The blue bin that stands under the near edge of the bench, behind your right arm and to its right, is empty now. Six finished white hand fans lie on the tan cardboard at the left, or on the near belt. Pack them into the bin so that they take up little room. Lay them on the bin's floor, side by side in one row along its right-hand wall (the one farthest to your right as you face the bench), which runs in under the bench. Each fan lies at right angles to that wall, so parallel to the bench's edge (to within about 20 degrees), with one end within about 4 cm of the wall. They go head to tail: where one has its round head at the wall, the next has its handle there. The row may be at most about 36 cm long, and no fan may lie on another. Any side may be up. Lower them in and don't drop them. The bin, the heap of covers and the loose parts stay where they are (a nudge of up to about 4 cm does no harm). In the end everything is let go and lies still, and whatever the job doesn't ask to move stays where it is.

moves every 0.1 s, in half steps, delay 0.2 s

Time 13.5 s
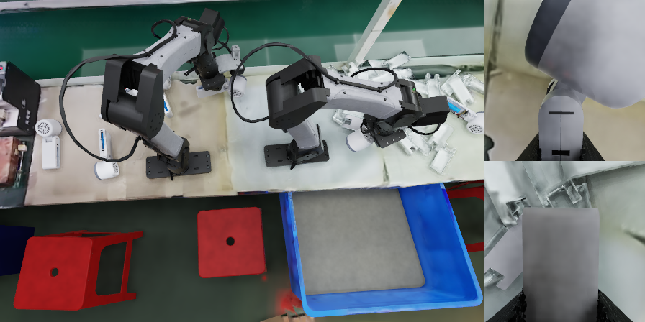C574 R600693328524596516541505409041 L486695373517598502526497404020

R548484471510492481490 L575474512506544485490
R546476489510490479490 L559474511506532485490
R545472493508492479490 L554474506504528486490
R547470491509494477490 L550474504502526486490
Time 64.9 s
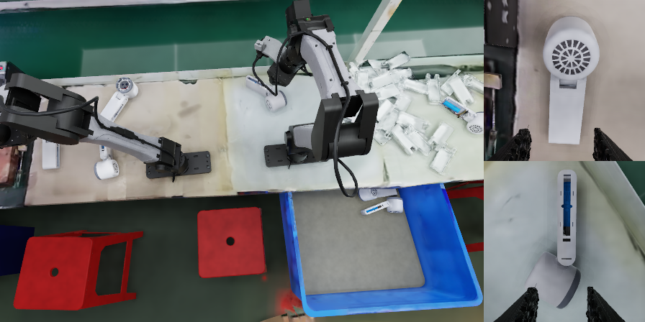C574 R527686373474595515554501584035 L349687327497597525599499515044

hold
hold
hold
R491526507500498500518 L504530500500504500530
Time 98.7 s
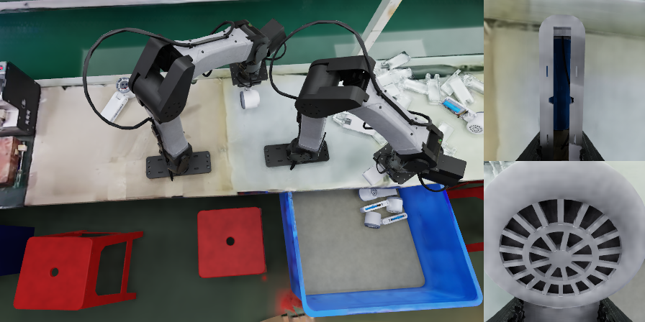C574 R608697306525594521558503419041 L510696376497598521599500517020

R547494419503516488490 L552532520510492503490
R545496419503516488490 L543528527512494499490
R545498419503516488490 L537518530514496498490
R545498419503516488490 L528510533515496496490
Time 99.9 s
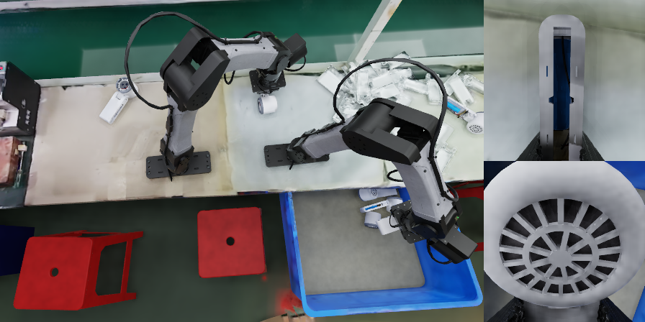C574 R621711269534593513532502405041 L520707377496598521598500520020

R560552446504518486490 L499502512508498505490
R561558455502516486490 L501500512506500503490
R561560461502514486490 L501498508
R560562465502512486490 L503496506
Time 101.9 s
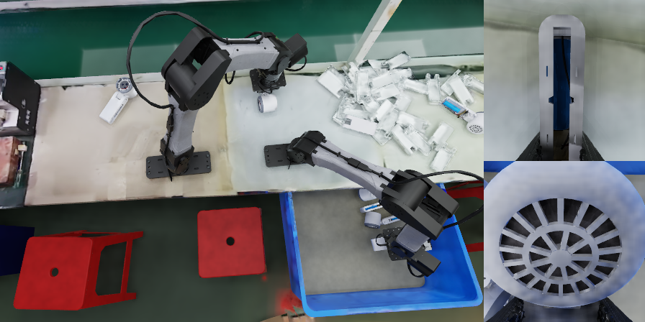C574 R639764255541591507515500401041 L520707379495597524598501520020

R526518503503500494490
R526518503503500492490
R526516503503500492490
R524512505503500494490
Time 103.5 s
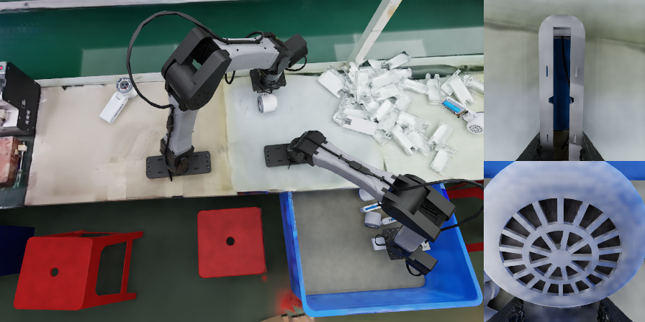C574 R642769255544590508515501401041 L520707379495597524598501520020

hold
R501520506499500510490
R503536510498502518490
R500546516498502522490
R488548519497502528490
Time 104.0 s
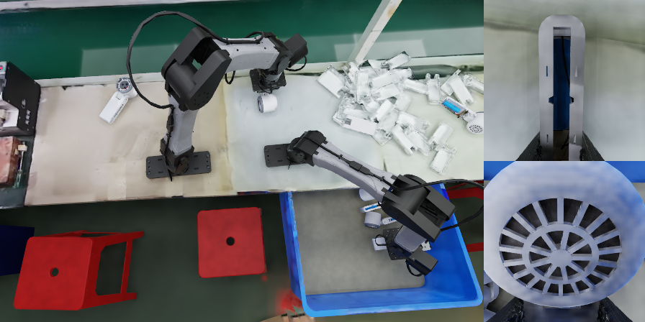C574 R644770255544589508516501401041 L520707379495597524598501520020

R476542517497504528490
R473534509495504526490
R471528507496506522490
R475524507496504522490
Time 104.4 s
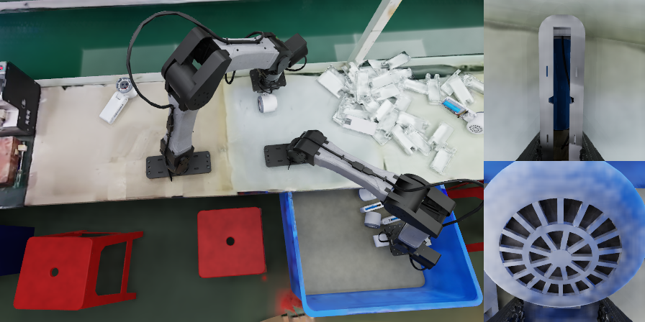C574 R646775259538592508517502401041 L520707379495597524598501520020

R475520505496504520490
R477518507496504518490
R475516511496504516490
R475516509496504514490
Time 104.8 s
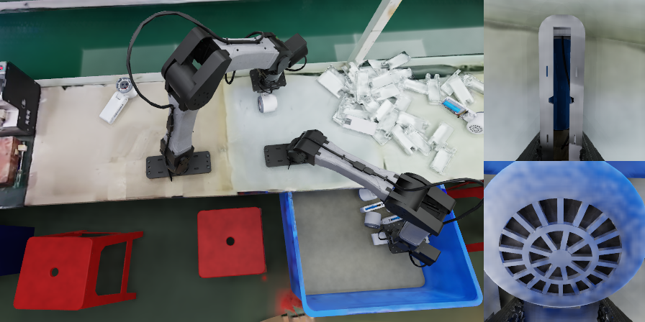C574 R646777260535593507516501401041 L520707379495597524598501520020

R473516507496504514490
R471516505496502514490
R470514503496502514490
R470514503496502514490
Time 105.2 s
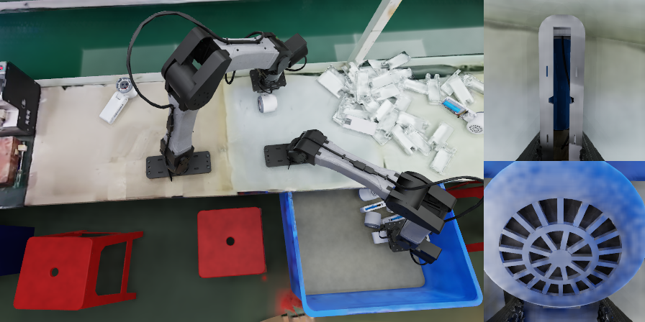C574 R646777261535594507516502401041 L520707379495597524598501520020

R470516503496502514490
R471514505499502512490
R477512505501502510490
R483508506501500506490
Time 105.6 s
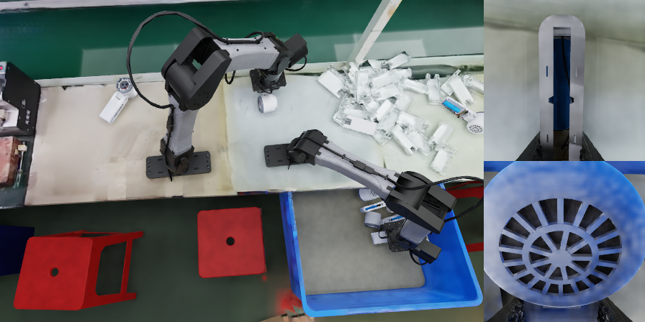C574 R645778261532595505515500401041 L520707379495597524598501520020

R489504505
R494502503
hold
hold
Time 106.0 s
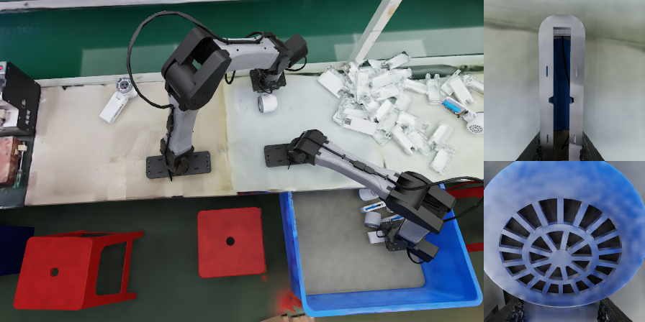C574 R643779261530595505515501401041 L520707379495597524598501520020

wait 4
R502498500500500500516 L498500500500500500525
R502498500500500500516 L498500500500500500525
R502498500500500500515 L500500498502500500521
L500500498
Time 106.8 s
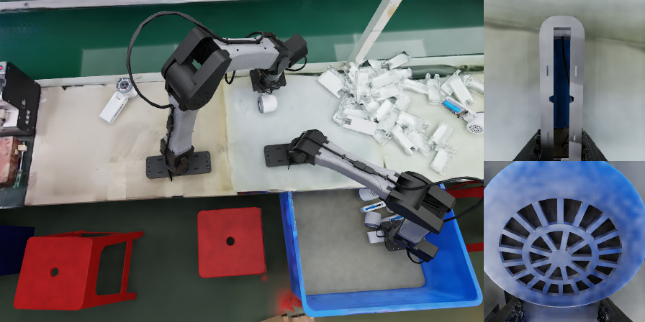C574 R643779261530595505515501401055 L520707379495597524598501520043

hold
hold
R503494492 L496492498
R504488484 L496482496
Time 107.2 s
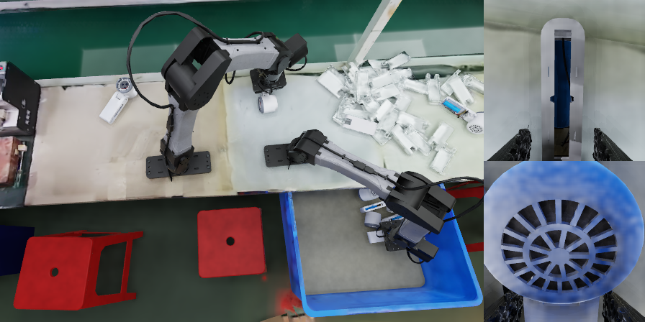C574 R643779261530595505515501401055 L521707379495597524598500520043

R502470482 L497464494
R500452480 L501448494
R498418478 L493414487
R495384471 L486388480500502502500
R498360468497500494500 L468392476
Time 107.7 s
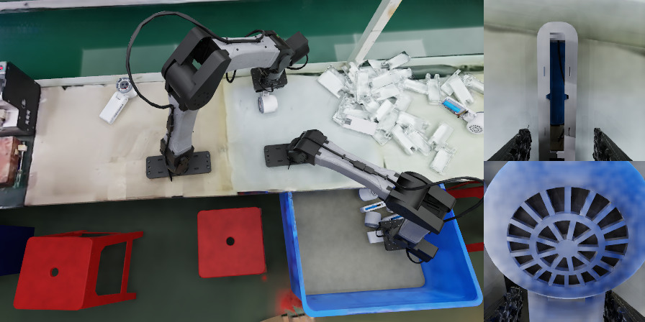C574 R640779262527596507515503401055 L522704379495597524598500520043

R502358466495500491500 L456410477500504502500
R495370473497498494500 L445436472497506506500
R489404487 L448458476495506508500
R480408496 L442472477495508508500
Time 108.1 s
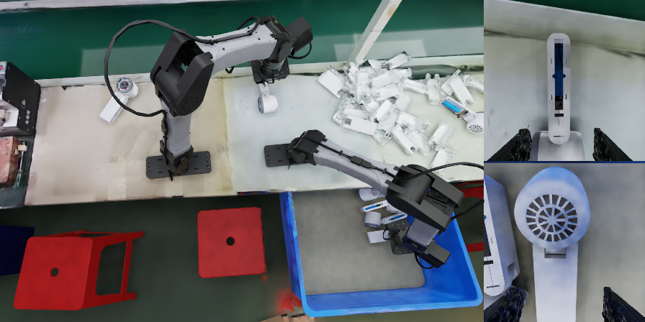C574 R640761258529596505514500401055 L520690378499596527598497518043

R476402501 L432482480495510508500
R474388501500496496500 L422484479495510508500
R485396494499496494500 L434486480495510506500
R487396494499494494500 L438490481496510504500
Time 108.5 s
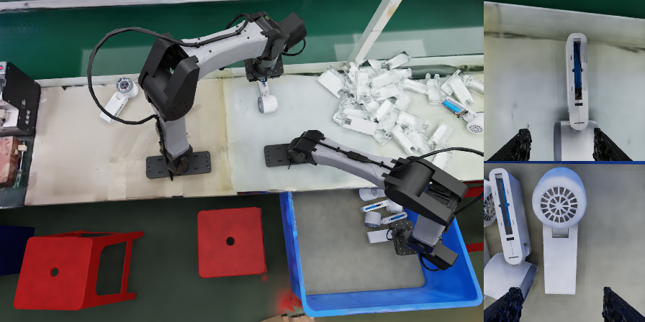C574 R636750260527596506515502401055 L514686377498596527599498514043

R477400504500494496500 L438498481494512503500
R468394513502494496500 L430500482494512503500
R475404509500494496500 L445498486496512502500
R477402511501494494500 L447498486498514500500
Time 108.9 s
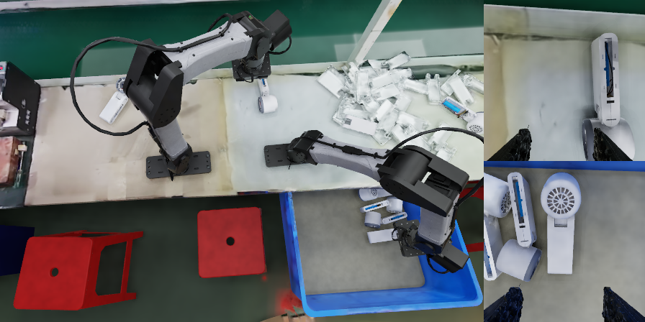C574 R633738260527596506517501401055 L505685375497597526599500511043

R474402517503492494500 L447500484498514500500
R463398524504490496500 L440500483498514500500
R472408519503492494500 L453496489498512498500
R471410529503490494500 L457498491498514498500
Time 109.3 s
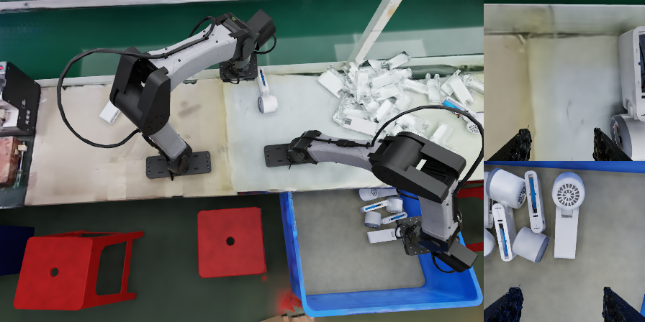C574 R630726261527596506520500402055 L496685374497597525600502506043

R467416543502486496500 L453500491498514498500
R462412556504484496500 L445502488498514498500
R473422547502486496500 L455500487500512496500
R474428555503484494500 L447500488500516496500
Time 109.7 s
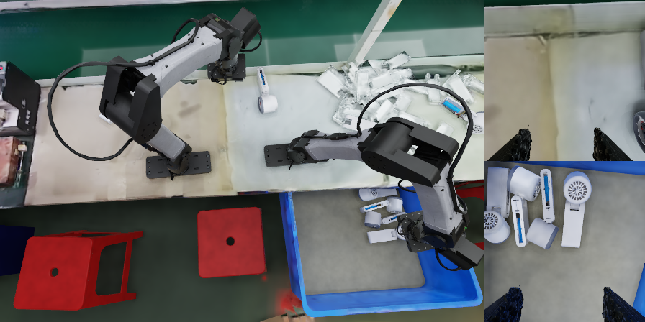C574 R625716265527596507524500403055 L489685374498597524600502502043

R474436570504480496500 L433502486500520496500
R468436585504476496500 L417502487500522498500
R472436591505474494500 L415500484500526498500
R473440594503474494500 L419502483500530498500
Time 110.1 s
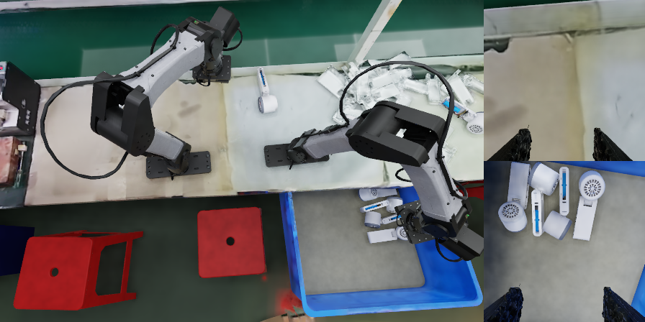C574 R621708272526596509531500405055 L477685373499597524600501498043

R473448596505474494500 L420506481498530498500
R473456598504474496500 L420508479498532498500
R471460599504474496500 L422506477498534496500
R473462600505474494500 L424506475496536496500
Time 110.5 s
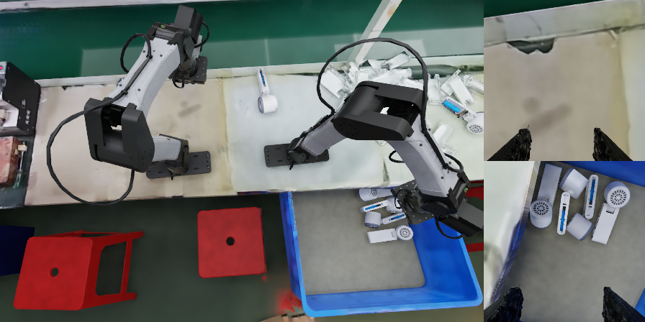C574 R617701285525596512542500409055 L462684372500597525600502491043

R473464600505474494500 L428506476496536496500
R473466598505476494500 L431508472496538496500
R473468598504476496500 L433508472496538496500
R471470595504478496500 L434508475497538494500
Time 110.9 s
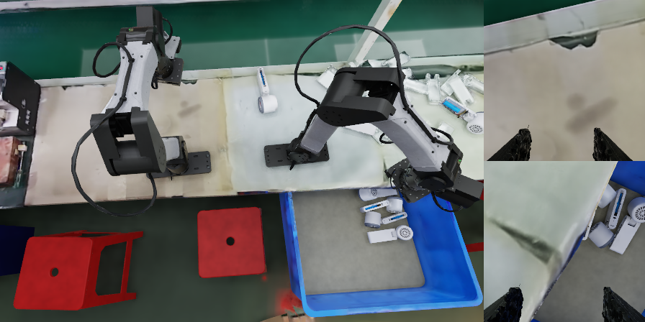C574 R614697300524596515555500416055 L446684372502597526598503483043

R469470595504480498500 L436508479497538494500
R467472593504482498500 L435502485499536492500
R466472591504484498500 L432492492503536494500
R464474589504484500500 L432490494505536494500
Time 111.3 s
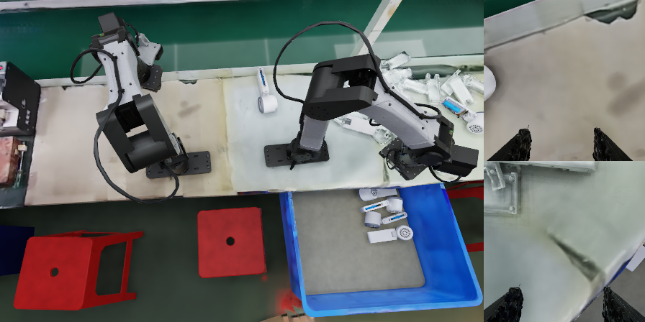C574 R611694315522596519567499426055 L432687368505598522596502473043

R464476587504486500500 L432492492505536492500
R460478584504486500500 L433494490503534492500
R455480579502486500500 L433494490503534492500
R455478575500486500500 L437494491503532492500
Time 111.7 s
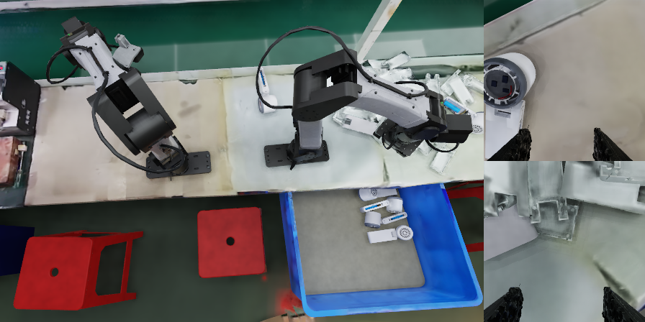C574 R607691330519595523577500436055 L416686367507598521593502462043

R452480573500486500500 L439494489503530490500
R450484569498488500500 L443496488503528490500
R448484567498488500500 L445496488503528488500
R445486562498488500500 L475496491503522488500
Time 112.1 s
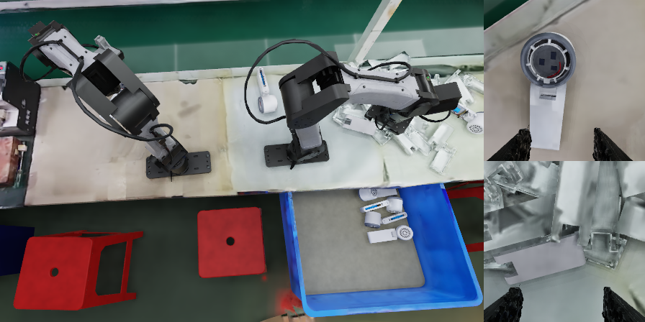C574 R600689344516595527585501448055 L402686366508598520588503452043

R443486560498490500500 L501494494503516488500
R441488556498490498500 L525494495503510488500
R440490554498490498500 L527494497503506488500
R438492549498490498500 L524494499503504488500
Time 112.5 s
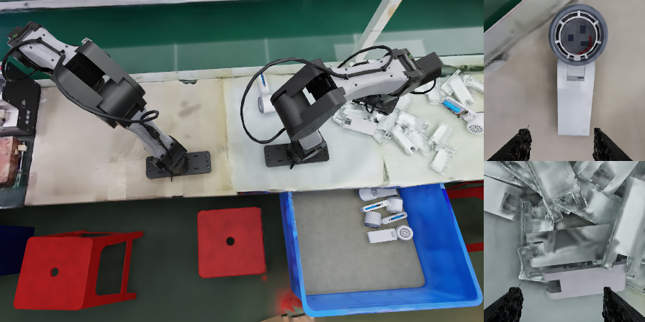C574 R591688357511595528592501460055 L395687365509598519584503446043

R438492547500492498500 L522494498503502488500
R435492541500490496500 L520494498501502490500
R431492537500490496500 L514494498501500492500
R432492535501490494500 L506496499
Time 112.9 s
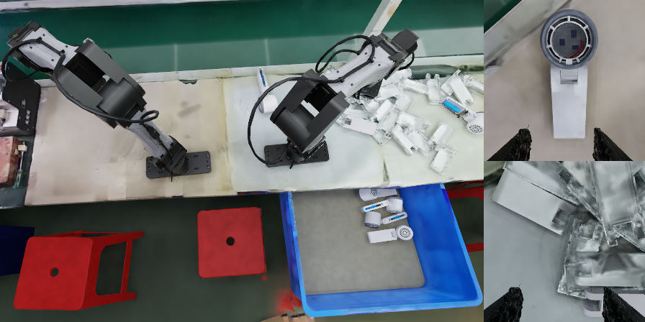C574 R580687367506595529596503472055 L397687365513597520583500444043

R430492528501490494500 L500496500
R427494522503490494500 L498496500
R428492518502490496500 L496500500
R426492510502490496500
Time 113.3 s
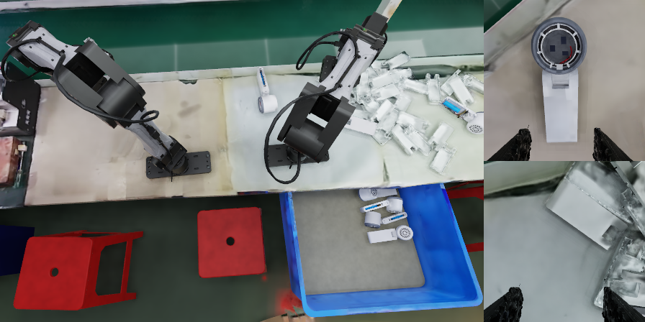C574 R566687374502596529599502486055 L399686365515597520583498444043

R425492504502490496500
R424492499503490494500
R424490494505490494500
R427492490505492494500
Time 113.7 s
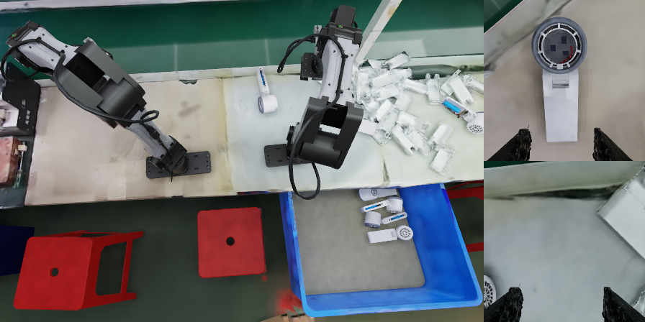C574 R551687376497596529600503500055 L399686365515597520583498444043

R429492486504492496500
R434492482504494496500
R442492481504496496500
R454492483504500496500
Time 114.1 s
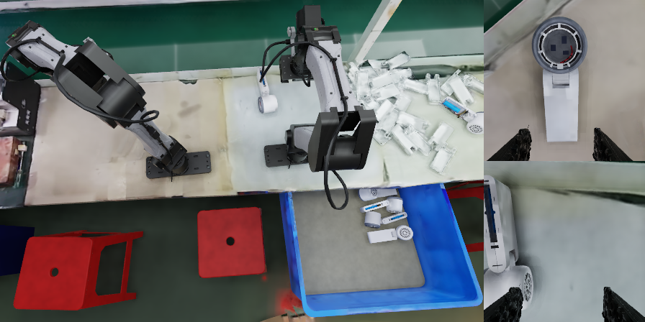C574 R537687374494596528599502514055 L399686365515597520583498444043

R467492486506502497500
R479492492506504497500
R485490494506504497500
R488490497506504497500
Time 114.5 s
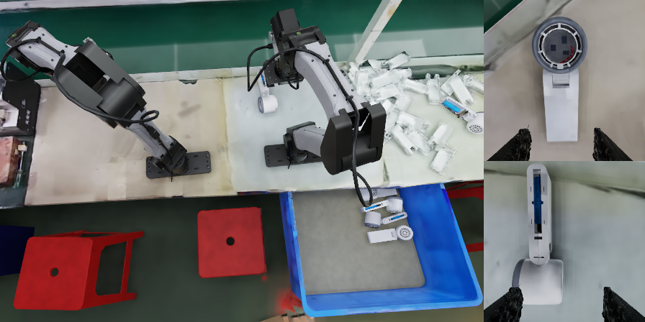C574 R528687372492596527598502520055 L399686365515597520583498444043

R490490499506504497500
R492490501506504497500
R494490501506504497500
R492490503506504497500
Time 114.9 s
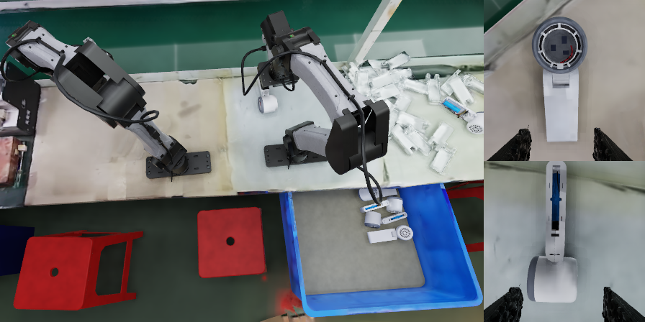C574 R524687370492596526597502522056 L399686365515597520583498444043

R492490503506504497500
R497490506506504497500
R503488508508506497500
R507488511508506497500
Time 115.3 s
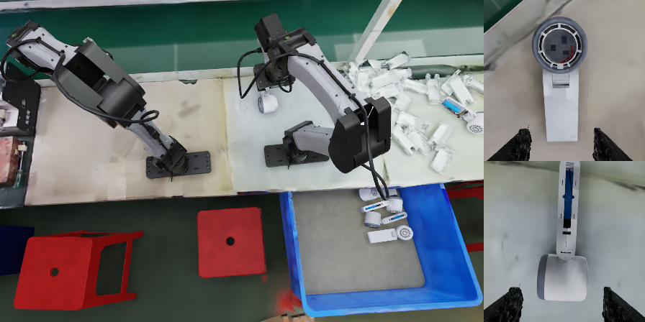C574 R522687369491596526597502524056 L399686365515597520583498444043

R507488511508506497500
R507488511508506497500
R507488511508506497500
R505488509506504499500
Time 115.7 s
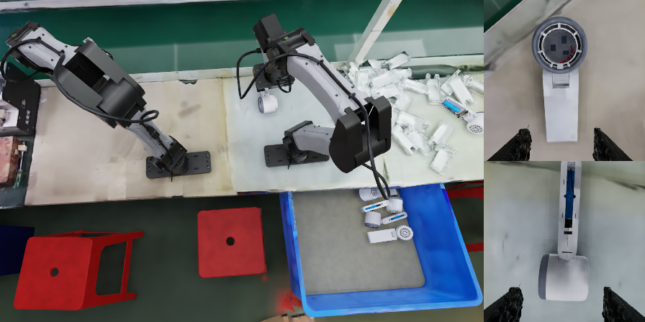C574 R522687369492596526597501523056 L399686365516597520583498444043

R503488508506504499500
R501490506
R499490506
R498490504
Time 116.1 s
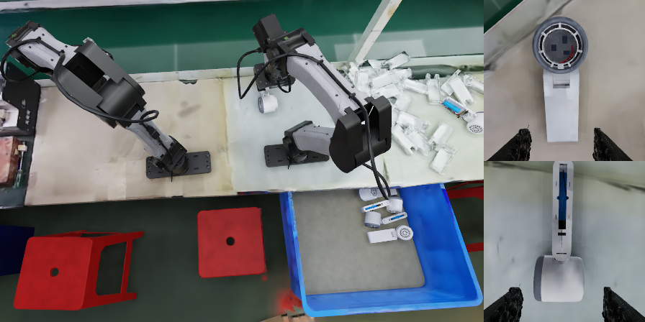C574 R523687370495596528598499521056 L398686365515597520583499444043

R498492504
R498494502
hold
hold
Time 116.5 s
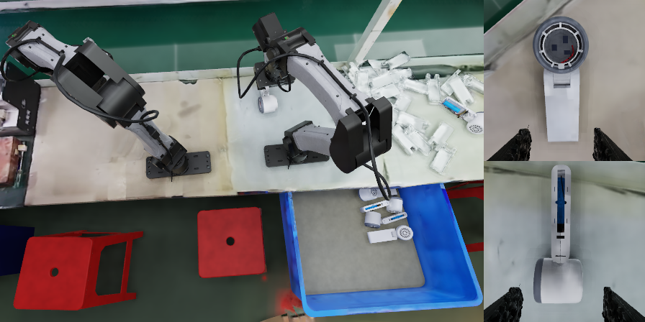C574 R523686370495595529598499521056 L398686365515597520583499444043

hold
R494526513 L502528502500498500530
R491552527 L504558504500496500530
R488580537 L508588505500494500516
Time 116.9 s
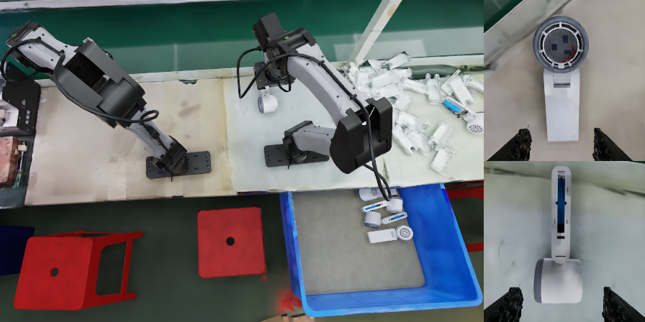C574 R523686370494595530598499521056 L398686366515597521583499444057

R490598535 L512598503498494498500
R492590533 L507586507
R492570535 L503568510
R493550527 L503546508
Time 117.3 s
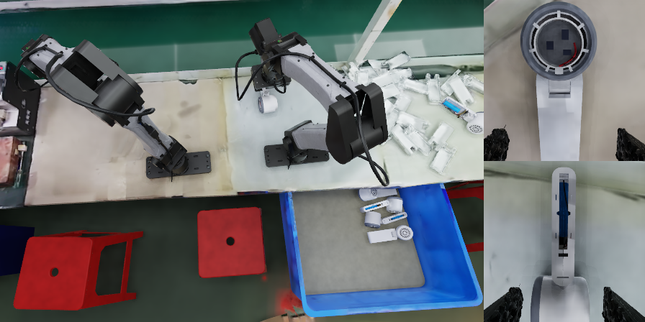C574 R521696374496596528598498520056 L399699365515597520584498446073

R496546520 L507536507
R499548512 L511532505
R501552508 L518534502
R502550504496496502500 L520532500
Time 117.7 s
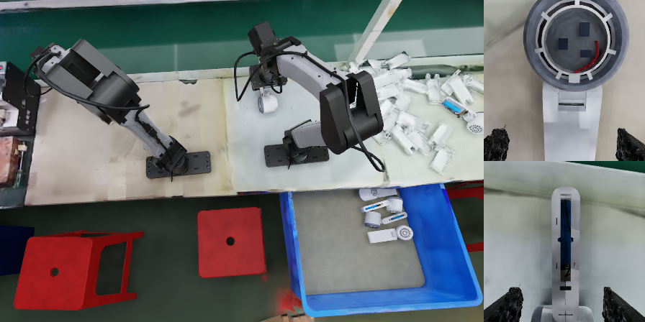C574 R520700379494595531598499520056 L397703367512597522585502447073

R502546502 L520530498
R502544502 L520528498
R500544498494496501500 L522528498496500496500
R500546498494496501500 L522528498497500494500
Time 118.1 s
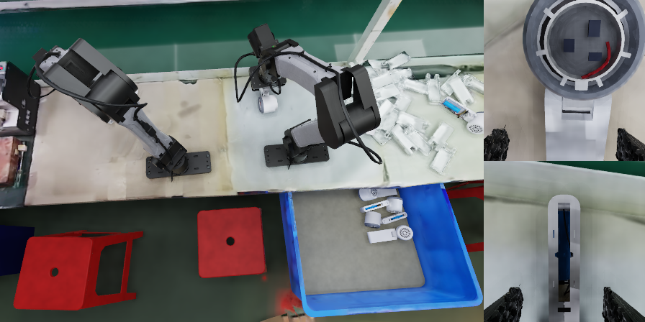C574 R520704380494594532598499520056 L397706367512597522585502447073

R501540494494496501500 L522524498497500494500
R503534492492496501500 L523520496497500494500
R503530490492496501500 L523516495496500496500
R503530490492496501500 L525514495497500494500
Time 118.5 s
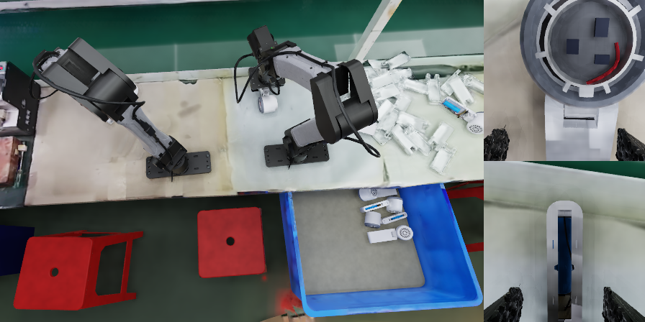C574 R519706381494594533598499519056 L396708367512597522585502447073

R503528490492496501500 L525514495497500494500
R503528488492496501500 L521510496
R503524488494496499500 L512504499
R499514490 L506502501
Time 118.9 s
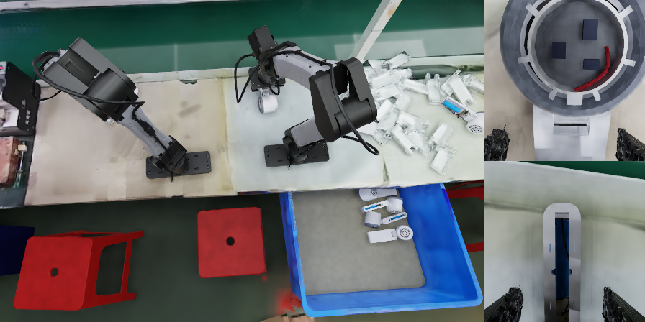C574 R520708381495595531598498519056 L399709367514597521585499447073

R496506496
R496502500
hold
hold
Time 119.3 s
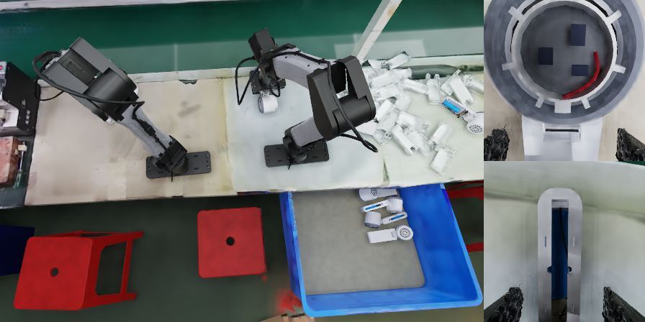C574 R520709380495595530598499521056 L399710367514597521585499448073

hold
hold
R500500498500500500460 L500498500500500500460
R500500498500500500460 L500498500500500500460
R500500498500500500462 L500498500500500500460
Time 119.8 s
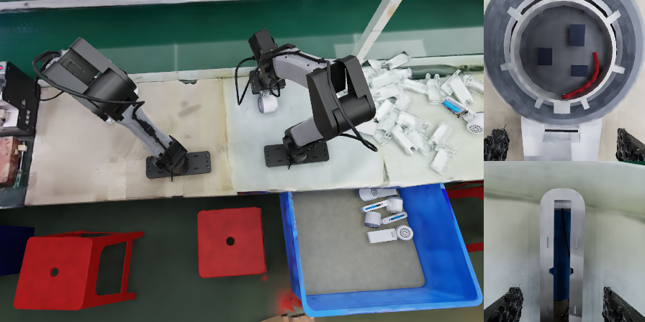C574 R520710380494595530598499521038 L399710367514597521585499448055

R502500498500500500480 L502498500500500500460
R502500500500500500481 L500498500500500500460
R502500498500500500481 L500498500500500500460
hold
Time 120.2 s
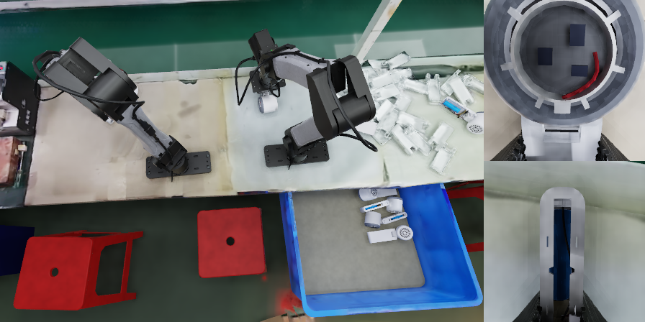C574 R520710380494595530598499521020 L399710367514597521585499448041

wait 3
R502470498 L500468500
R502440498 L502440500
R526400499500506500490 L522398502
R546362505504512500490 L535360508504496502490
R572380504504518500490 L562378507504492504490
R586418489500518500490 L582416501500488500490
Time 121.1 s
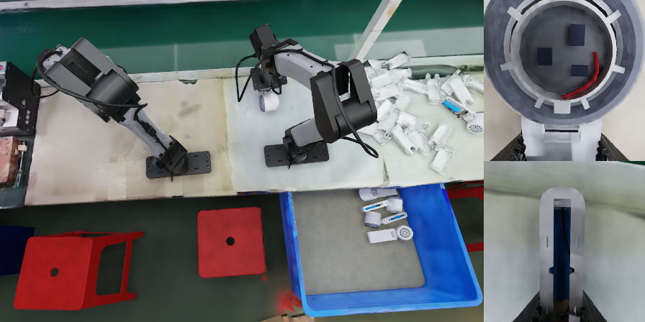C574 R523700381495595530598499518020 L401701368514597521585499447041

R591456476494516497490 L595456497496486496490
R587468474494514499490 L597484493493482491490
R582466483500512500490 L593494492495480493490
R582466489504512500490 L585496497496478498490
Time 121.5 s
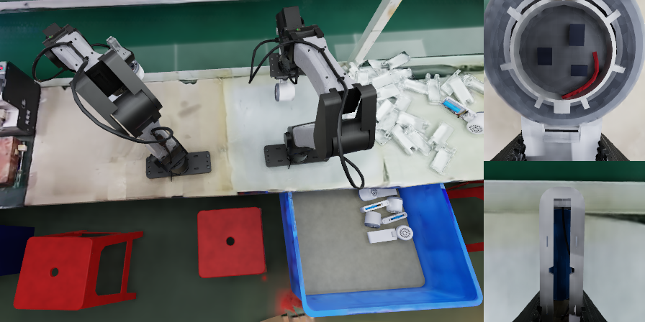C574 R536693381499595530600499506020 L413690370512597523586502448041

R580466487506512501490 L580496501498478502490
R578468485508512501490 L576494506500478504490
R578466483508512501490 L573494510504476504490
R575468478508512499490 L571494514505474507490
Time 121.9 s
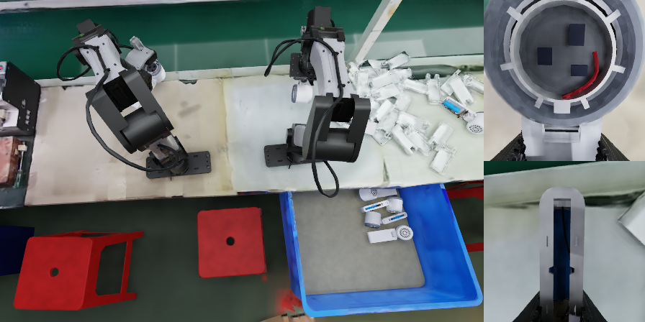C574 R552691378503596529600499491020 L432691369515597519588496453041

R573470474506512499490 L569496516505474507490
R574470472508512499490 L566494521507474507490
R572470468508512499490 L566496523507472507490
R570468464508512499490 L566494525509472507490
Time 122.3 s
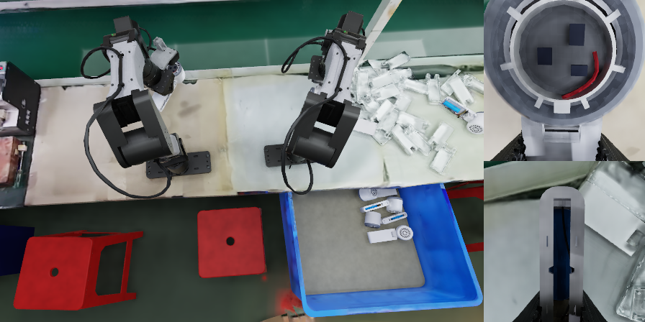C574 R566691374506596528598500479020 L448691369514598517590495457041

R569468463508510497490 L565494527511470505490
R565468459508510497490 L565492531511470505490
R563468457508510497490 L567492534513470506490
R561470455508510497490 L570492536514470504490
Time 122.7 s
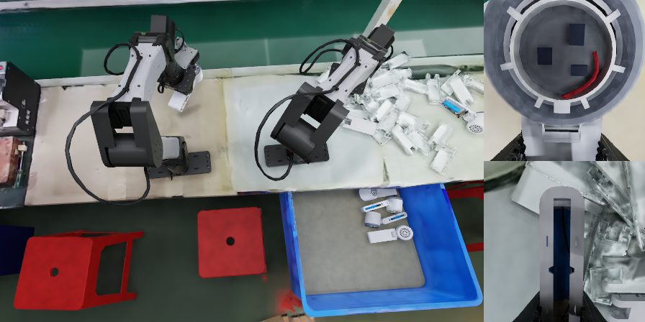C574 R578690366510595528594500467020 L462692369511598516592496462041

R560474450508510497490 L572492540514470504490
R556478448508510497490 L573490544514470504490
R554480446506510497490 L577482553518470502490
R550480445506510497490 L582476560520470500490
